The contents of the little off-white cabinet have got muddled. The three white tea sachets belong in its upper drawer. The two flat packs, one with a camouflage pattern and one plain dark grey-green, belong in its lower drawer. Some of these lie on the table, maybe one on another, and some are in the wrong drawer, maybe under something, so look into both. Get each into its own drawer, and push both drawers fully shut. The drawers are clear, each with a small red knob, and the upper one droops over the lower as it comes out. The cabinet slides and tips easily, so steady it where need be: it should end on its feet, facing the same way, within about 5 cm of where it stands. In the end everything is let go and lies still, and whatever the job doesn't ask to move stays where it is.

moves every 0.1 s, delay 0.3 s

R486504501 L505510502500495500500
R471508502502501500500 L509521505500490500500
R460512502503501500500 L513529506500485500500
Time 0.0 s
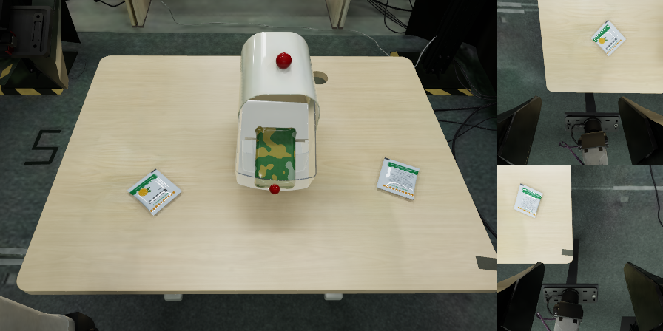C554 R616565332500586550600500500087 L437568330498590544600501502087

R470505500505503500500 L509515506503487501500
R475500501507507499500 L507511508506485502500
R473501503508508499500 L507512508507483502500
R464506503507507499500 L511520507506481502500
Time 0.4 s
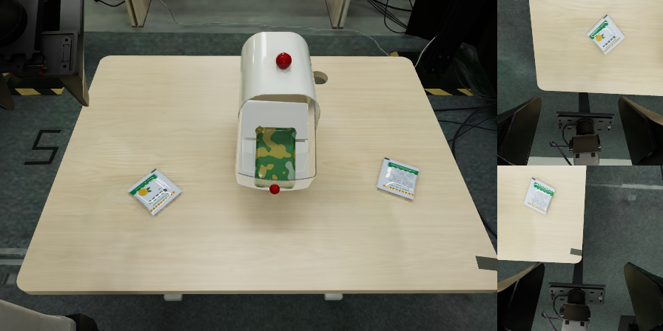C554 R604571333495588548600502506087 L441579331497593538600500509087

R474503503506507500500 L508513506505484501500
R476502504507508500500 L506513509506483502500
R474502505508509500500 L507514510506482502500
R465505503508507499500 L510522509505481502500
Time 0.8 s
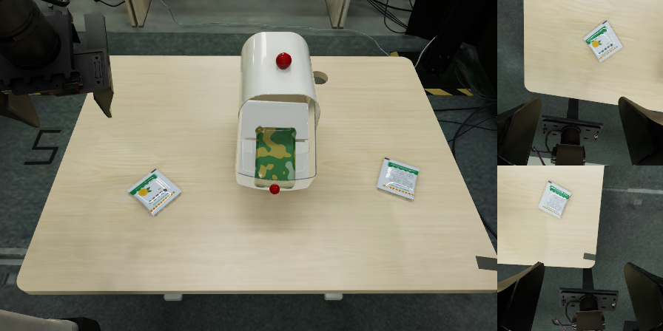C554 R593574333496586550600501506087 L445586332491592537598501522087

R474502503507507500500 L507514507505484501500
R476502505507508500500 L506515508505483501500
R474505507507509500500 L507517509505482502500
R465509507506507499500 L510525509503481502500
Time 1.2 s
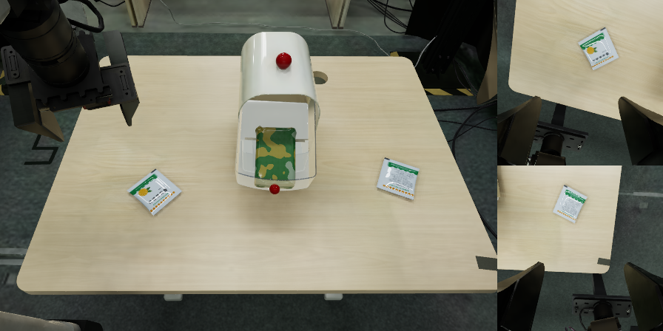C554 R581576333496585553600501506087 L449594334485592536594502535087

R473509507505507499500 L507520507503485502500
R474511509505508499500 L506522509502483502500
R473510508505508499500 L507525509502482502500
R464512508506507499500 L510530510501481502500
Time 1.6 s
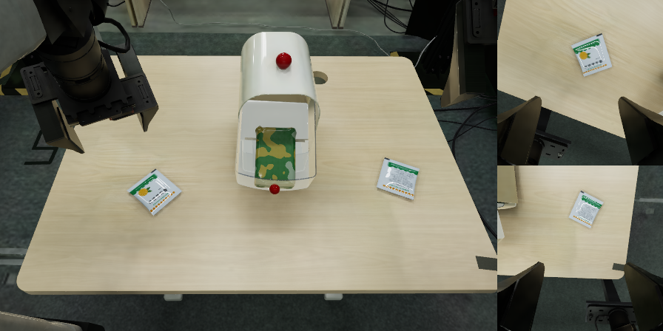C554 R571578334497583556600501504087 L452600336480591536588501548087

R473510507505506499500 L507524507501485502500
R473508509506507499500 L505523507502484502500
R471507509506507500500 L505523508502483502500
R462509509507507500500 L507529508501481502500
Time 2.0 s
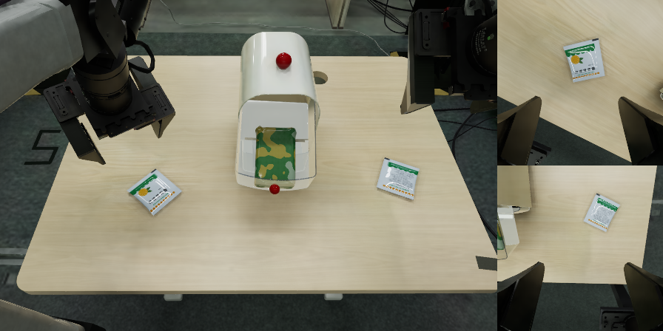C554 R560583334498582558600501503087 L456609338475591532580502559087

R470504509506506500500 L505524505500485502500
R470499510508506501500 L503528506501489503500
R468497511509507502500 L501531508501493503500
R460500510509506502500 L501540511501495503500
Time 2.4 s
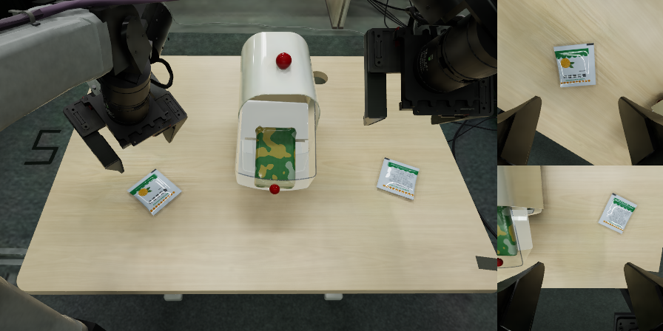C554 R549589334500581558600499501087 L459616340471591528571501570087

R469500509508505501500 L501532509500497503500
R470501509507506501500 L500517506501498503500
R468500510508506501500 L499504505503498503500
R462501510508506501500 L498500502502499503500
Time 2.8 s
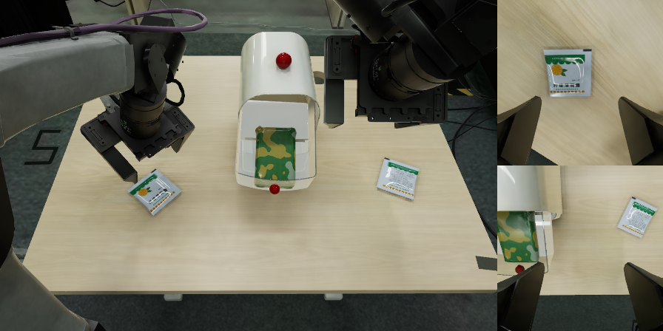C554 R538592335500579561600500500087 L460627342469592525568502574087

R470503507507505500500 L497501499500499503500
R476502506507505499500 L496501497499499503500
R481498507507505500500 L496501496499499503500
R481496507507505500500 L496501496499499503500
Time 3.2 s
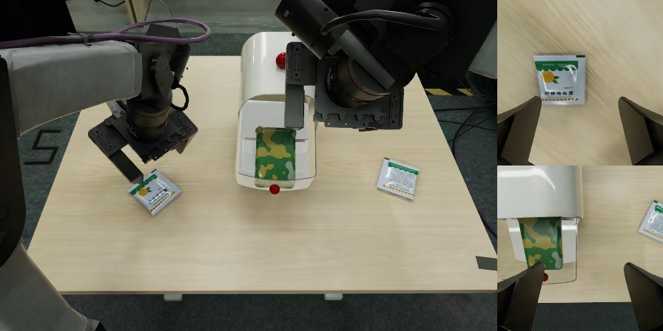C554 R528594337501578563600501498087 L460628344469591528567500574087

R484498506506504499500 L496501496499499503500
R488500505505504498500 L496501496499499503500
R492500504504504498500 L496501496499499503500
R494499503504504498500 L497501496499499503500
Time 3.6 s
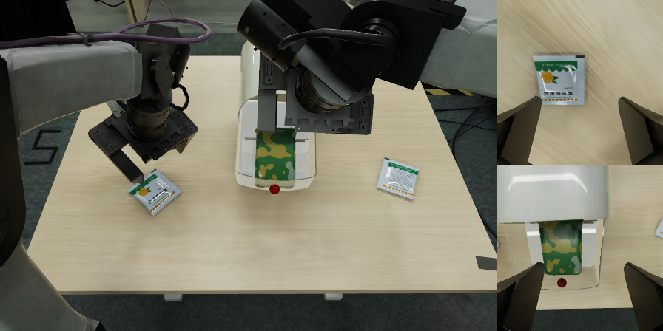C554 R520595338500575566600502497087 L460628344469591528567500574087

R495499502504503497500 L498501496
R495499501504503497500 L498501497
R495500501503503497500 L498501497
R498500501503503496500 L499501497
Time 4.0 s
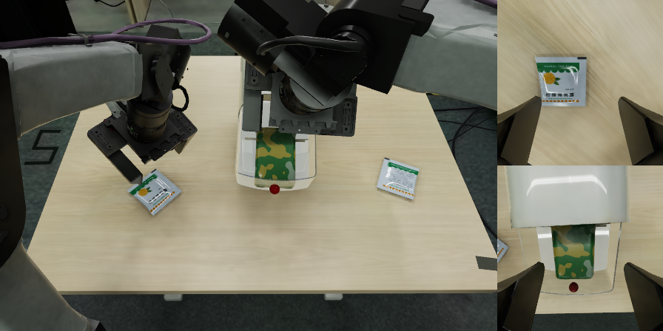C554 R516596339500574567600503496087 L460628344467590528567501574087

R502499501503503496500 L499501497
R505499500502503496500 L499501497
R505498500502503496500 L499501497
R505498500502502496500 L499500497
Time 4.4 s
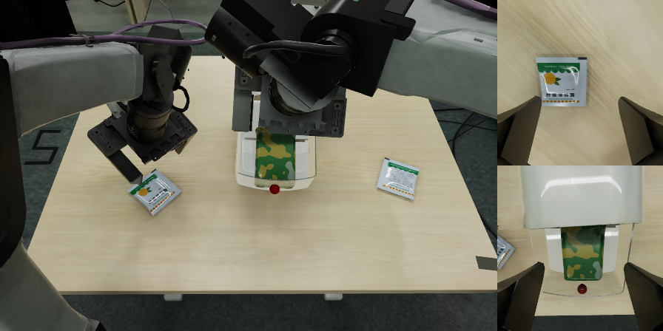C554 R514597339500574567600504496087 L460628344467590528567501575087

R505498500502502496500 L499500497
R506499500502502495500 L499500498
R506499500502502495500
R506499500502502495500
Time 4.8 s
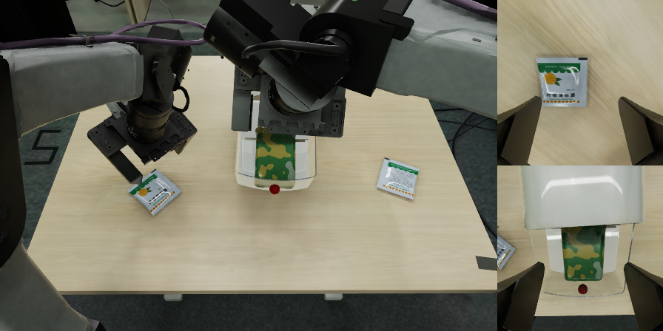C554 R514597339500574567600504495087 L460628344467590528567501575087

R505499500502502496500
R505499500502502496500
R504499500502502496500
R504499500502502497500
R503499500502502497500
R504500499502502497500
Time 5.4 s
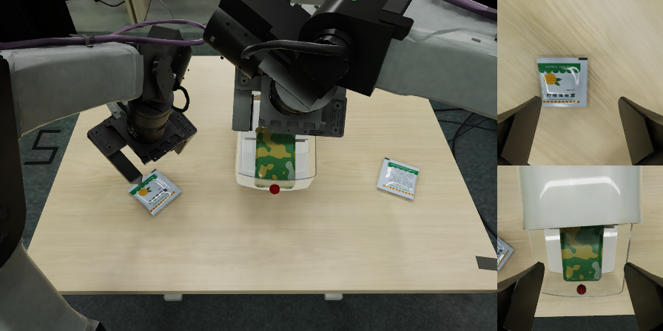C554 R514597339501574568600503495087 L460628344467590528567501575087

R504500499501502497500
R503500499501501497500
R503500499501501497500
R503500500501501497500
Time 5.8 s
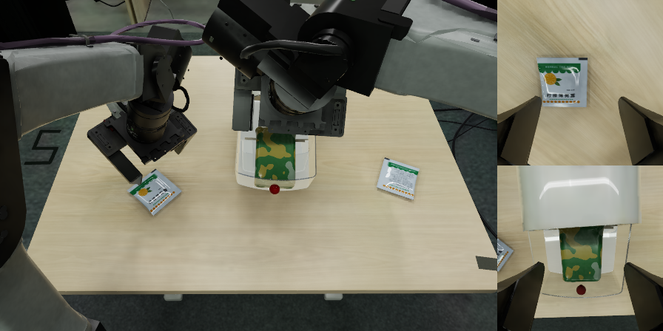C554 R514596339501573568600503495087 L460628344467590528567501575087

R503500500501501497500
R503500500501501497500
R503500500501501497500
R503500500501501497500
R503500499
R502500499
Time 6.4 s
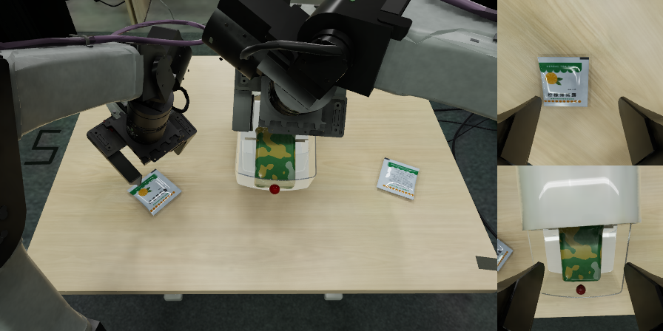C554 R514597339502573568600502495087 L459628344467590528567502575087

hold
hold
hold
R497512493504499500494
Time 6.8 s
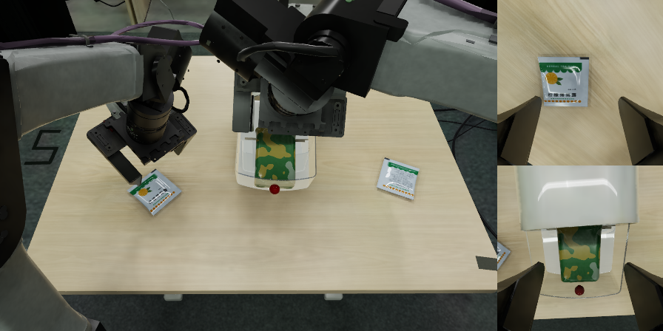C554 R514597339503573568600501494087 L459628344467590528567502575087

R493523487506498500494
R494525486505497500491
R493515496506498505495
R493504509507500509500
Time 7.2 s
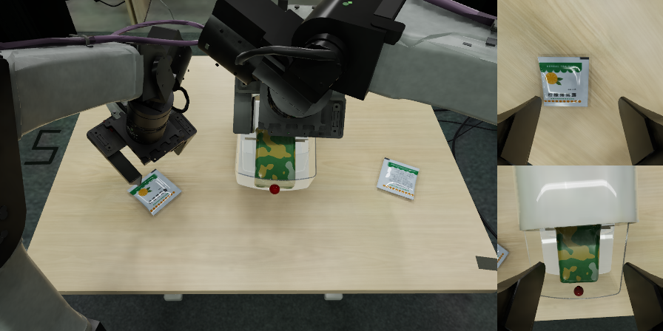C554 R515599338505572569600498495084 L459628344467590528567502575087

R496499512506501509500
R497497511505501508500
R498496512504501507500
R501499511504501506500
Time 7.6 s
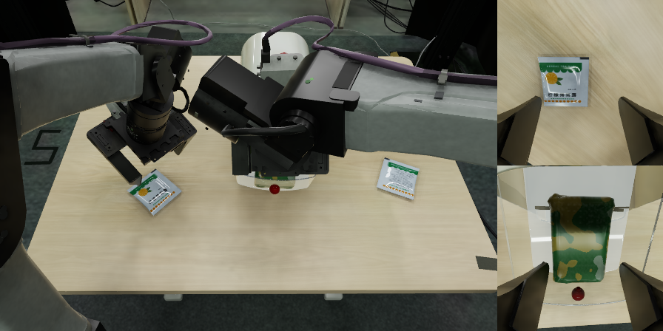C554 R513612334506572570600494498077 L459628344467590528567502575087

R502501510503500505500
R502501508502500504500
R501500506502499504500
R501501506501499503500
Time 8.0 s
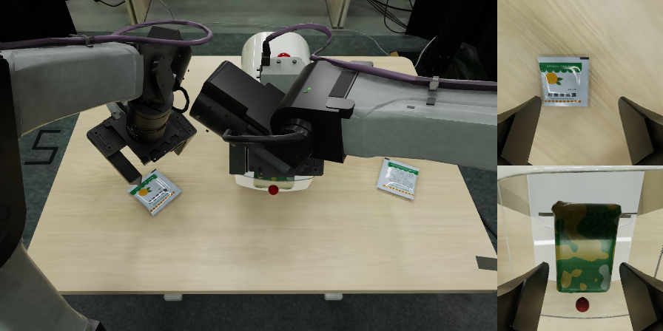C554 R512614336505570572600497497077 L459628344467590528567502575087

R502503506501499503500
R503504505
R504504504
R505503503
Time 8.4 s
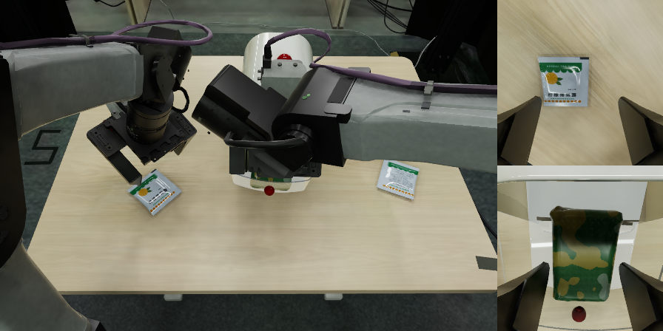C554 R512615337504569572600499496076 L459628344467590528567502575087

R505502502
R506502502
R506502502
R506502502
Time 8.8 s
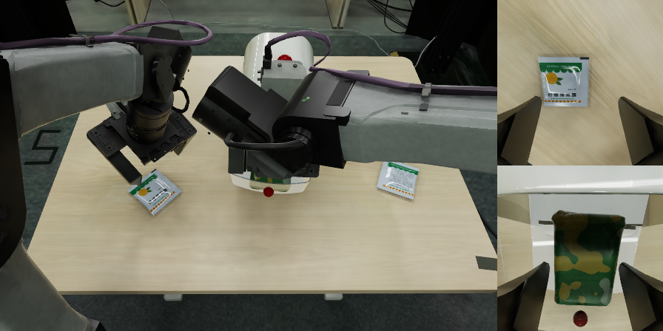C554 R511615338503568573600500496076 L459628344467590528567502575087

R506502502
R506501502
R506501502
R504500501
R504500500
R504500500
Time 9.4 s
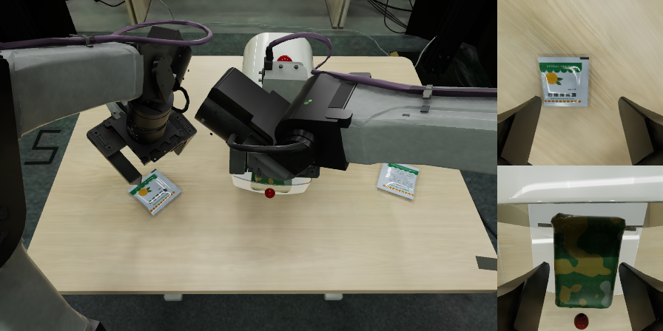C554 R511616338502568573600501496076 L459628344467590528567502575087

R504500500
R504500500
R504500500
R504500500
R504500499
R504500499
R504500499
R504500499
R503500499
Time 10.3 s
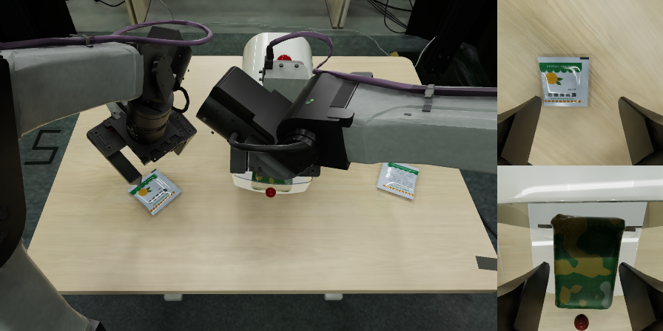C554 R512615338502568574600501497076 L459628344467590528567502575087

R503501499
R503501499
R503501499
R503501499
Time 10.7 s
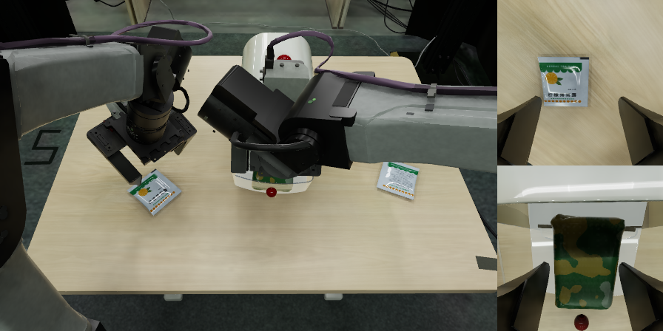C554 R512615338501568573600501497076 L459628344467590528567502575087

R503501499 L497512492
R504501499 L493524484
R505501499 L491528480
R504501499 L493525487
R503500499 L498517501505501498500
R502500499500501499494 L499512507507501498500
R502500499500501499494 L499512506505501499500
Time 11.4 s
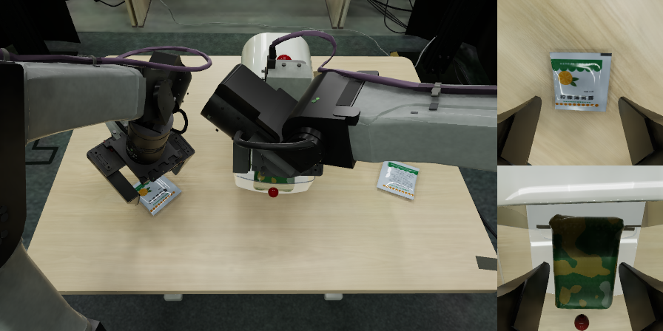C554 R512615338501569573600501498076 L458637336465591522566508574087

R501500499500501500488 L498513503503501499500
R499499499500500500488 L498515502
R499498499500500500488 L497510499501500499494
R500500500500500500488 L500500500500500500494
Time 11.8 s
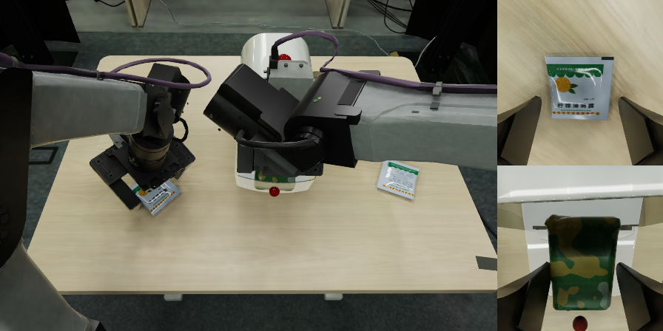C554 R513616338502569573600500497069 L458639338466590526567503574087

R500500500500500500488 L500500500500500500488
R500500500500500500488 L500500500500500500488
R500500500500500500494 L499500501500500500488
R500500500500500500494 L499500501500499500488
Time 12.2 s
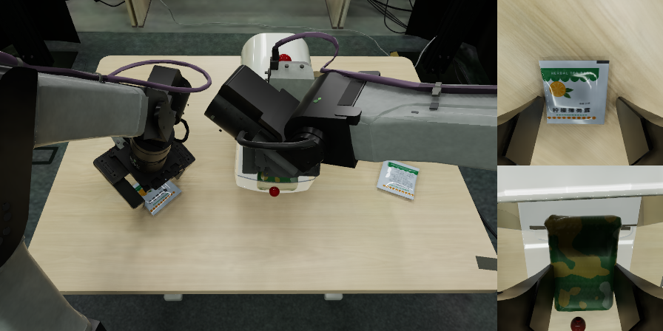C554 R514616338502569572600500497058 L458640339467590528567502574078

R500500500500500500494 L499500501500499500488
R500500500500500500504 L499500501500499500488
L498500501500500500494
L498500501500500500494
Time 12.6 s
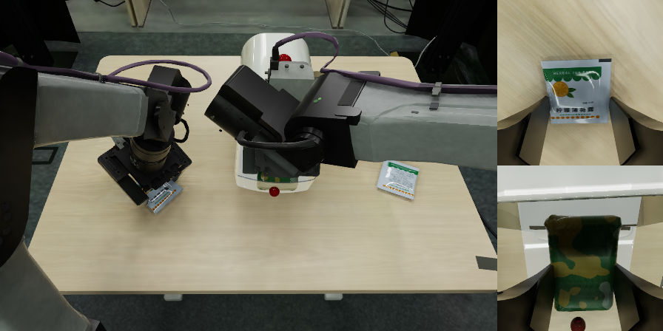C554 R514616338502569572600500497058 L458640339467590528567502574065

L499500501500500500494
L501500500500500500504
hold
hold
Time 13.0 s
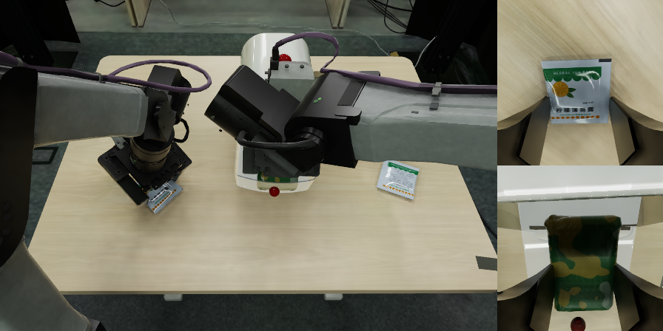C554 R514616338502569572600500497058 L458640339467590528567502574065

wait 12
R499498499 L498502498
R497496498 L496503497
R497496498 L496503497
R496496499 L497503497
R496496499 L497503497
R496496499 L497503497
R495481496499500501500 L497502497
R494467494498500501500 L497503496
R493453492497500502500 L498502496
R492461493498500502500 L498502496
R494458480492500502500 L498478496
R497455468485500501500 L498454496
R507463465486499501500 L504441495501503500500
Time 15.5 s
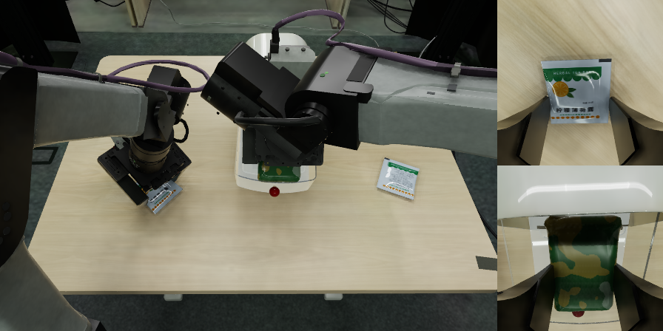C554 R513606338501570571600501497058 L458640339467590528567502574065

R520485465488497498500 L509435496504506500500
R533507464489495494500 L511444490503508501500
R536503473493494497500 L516455482501512502500
R536493486498492503500 L522460481501516503500
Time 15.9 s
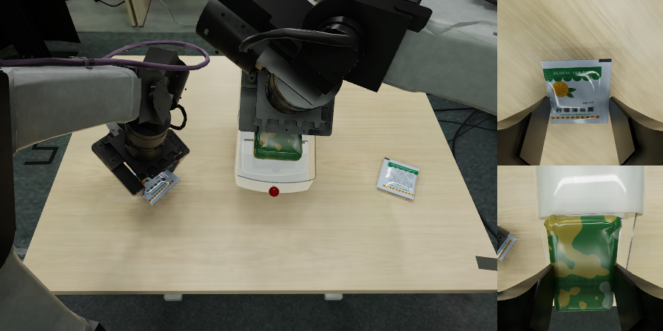C554 R515594333499577564600503498058 L459628340467589530567499574065

R536490495501491505500 L524460481503518503500
R519488503503493507500 L517467487503514502500
R513490506503492507500 L517466489504513502500
R514494506503490506500 L519465488505514503500
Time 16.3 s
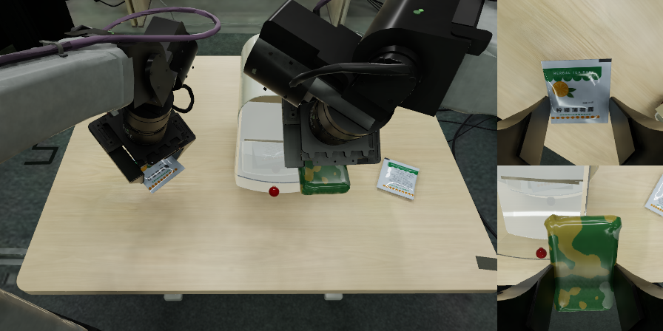C554 R532598324503582556600494503058 L465617336470589535576500565065

R525498503502489505500 L525460486506517503500
R516492505503491506500 L518465489506513502500
R513489506504490507500 L516465490506513502500
R514492507504489506500 L518466489506514502500
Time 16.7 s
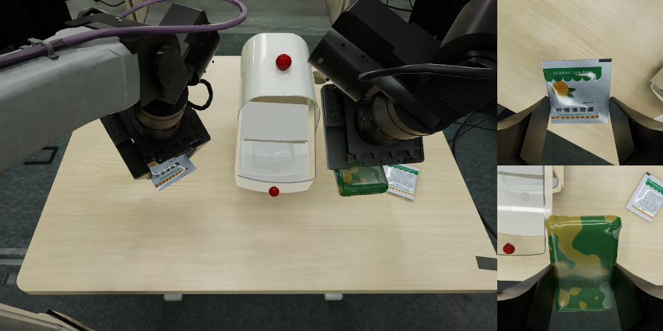C554 R541599325500583556600495507058 L470611333472587540583501555065

R524497505503488505500 L525463487507517502500
R516493506504490505500 L519468490506513501500
R514491506505489506500 L519470493506513501500
R515492507505488506500 L522473495506514502500
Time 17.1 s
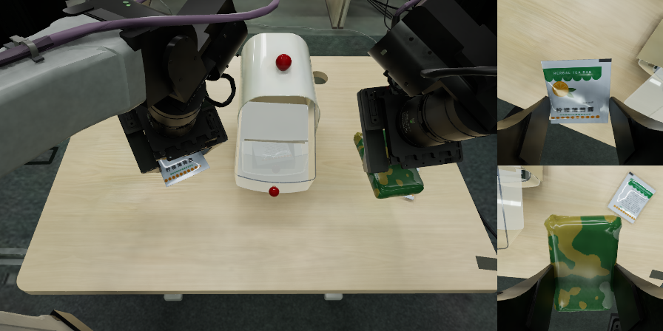C554 R554601325496584554599496514058 L478602329477585548591501541065

R525495507504488505500 L531473495507517502500
R515492508504490505500 L524478497506513501500
R498490508505490505500 L527485502505512502500
R486490508505492505500 L533492507505513503500
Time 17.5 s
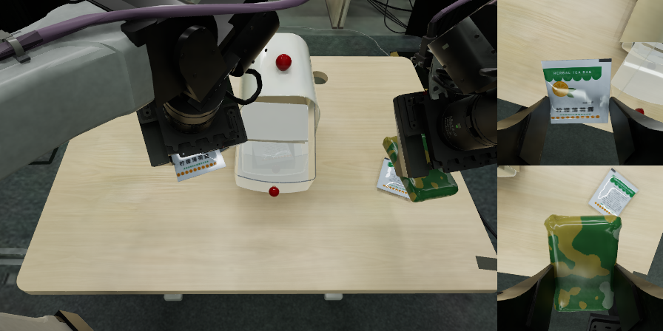C554 R566602325492584554598497519058 L486595327483582555596501528065

R484491507504494505500 L542494509505515503500
R486491507504496505500 L537494509505513501500
R486491507505496505500 L534492512507511499500
R486491507505497505500 L531491513507509498500
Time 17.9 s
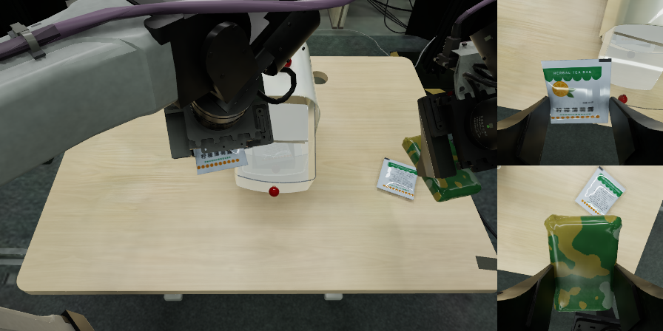C554 R569602325490584553597497523058 L493593327487580558598503518065

R486490507505497505500 L532492513507509498500
R487490507505497505500 L530493512506508498500
R487490508505497505500 L526493511506507497500
R487490508505497505500 L523492510506506497500
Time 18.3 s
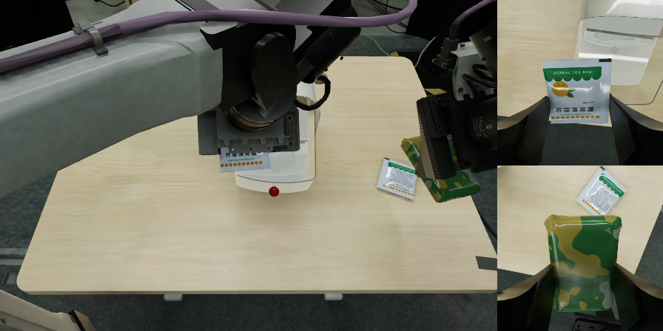C554 R569602325489584553597497524058 L501594329491579560600505508065

R487490507505497505500 L521491509506506497500
R486490507505497505500 L521491509506506497500
R487490507505498505500 L521491509505506497500
R487490507505498505500 L522491509505505497500
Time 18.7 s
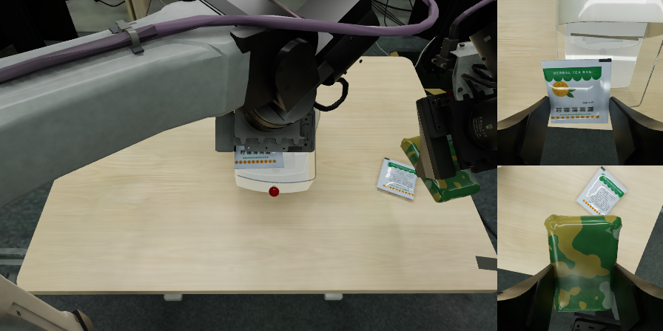C554 R569602325489584553597497525058 L506595330493578562600506503065

R487490507505498505500 L520491508505504497500
R487490507505498505500 L517492506505504496500
R487490507505498505500 L513491505505503496500
R488491506504498504500 L512491505504503496500
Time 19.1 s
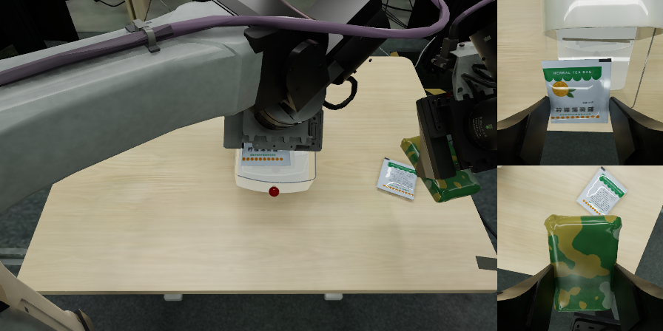C554 R569602325489584553597497525058 L509595332495578563600507500065

R490492504503498503500 L511492504504502497500
R493493503502499503500 L510492503504502497500
R495493503 L510492503504502497500
R496494503 L510492503504502497500
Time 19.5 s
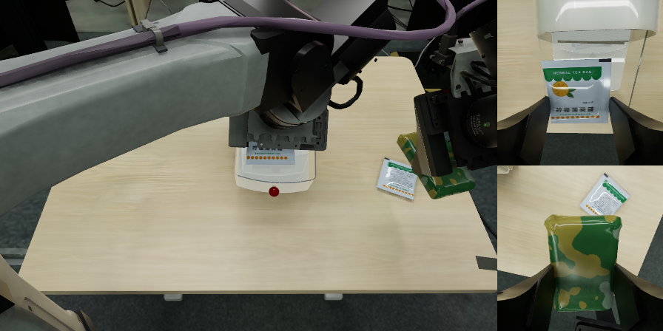C554 R567601326487582555597498526058 L510595332496577563600506499065

R496494503 L510492503503502497500
R496494503 L511492503503502497500
R497494503 L511492503503502497500
R497494502 L511492503503502497500
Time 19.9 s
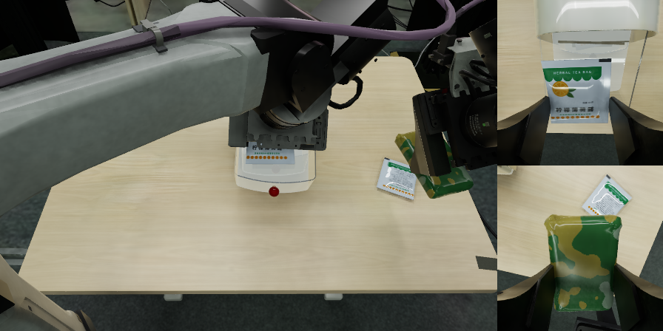C554 R567601326486582555596499526058 L510595332496577564600506499065

R497494502 L511492503503502497500
R497494502 L510492503503502497500
R497494502 L509494503503502497500
R497494502 L506496503503502498500
R497494503 L505497502502501498500
R497494503 L504497502
R497494503 L503497501
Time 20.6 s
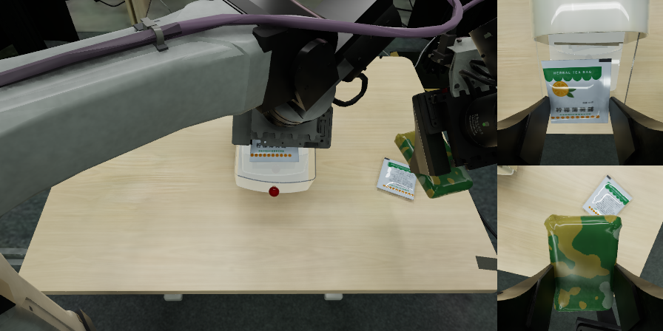C554 R567601326486582555596499526058 L511594332497576565600505498065

R498494503 L503497501
R498494503 L504497501
R498495502 L503497501
R498496502 L504497501
R498496502 L503497501
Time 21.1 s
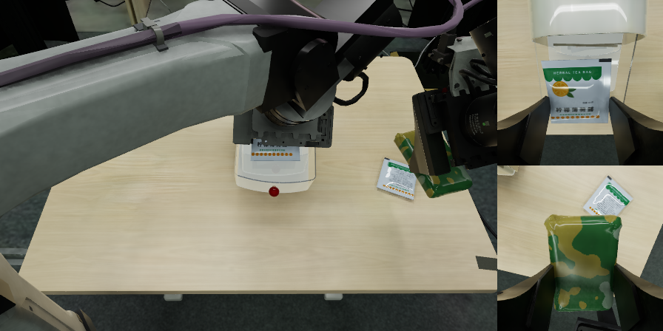C554 R566601326485582555596500527058 L511594333498576565600505498065

R499496502 L503497501
R499496502 L503497501
R499496502 L504510506502502499500
R499496502 L505523511502502499500
R499496502 L505536514502503499500
R499496502 L503544515
R499497501 L503538515
L502531515
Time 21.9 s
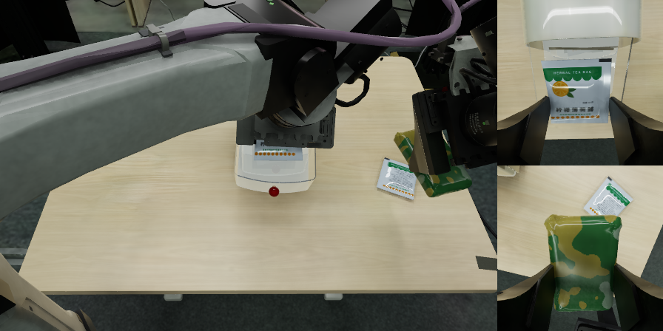C554 R566600327485582556596500527058 L513597334499575566600504497065

L502525512
L501524510
L500520506
L500515504
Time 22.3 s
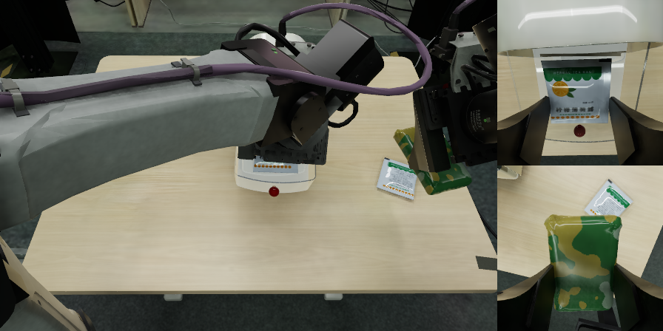C554 R566599327484581556596500527058 L513608337499574567600505495065

L500510502498501498514
L499509500498501499509
L498510500497501499505
L498510499
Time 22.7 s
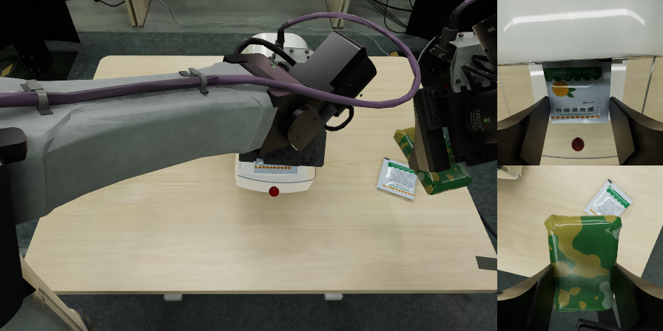C554 R566599327484581556596500527058 L514610339500573568600505495068

L497510499
L498510499
L498510499
L498510499
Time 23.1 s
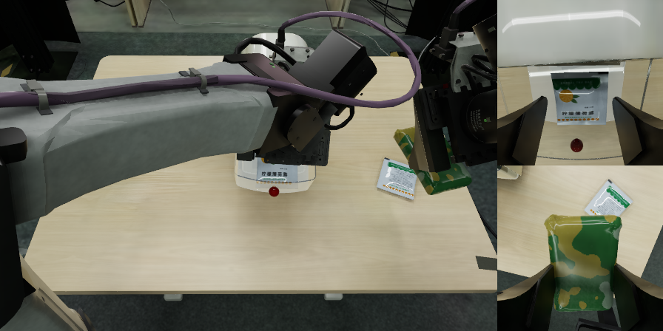C554 R566599327484581556596500527058 L514610339500573568600504495074

L497510499
L498489493
L498468486
L498457474501501500494
L498451464505500498494
L494472453509500498488
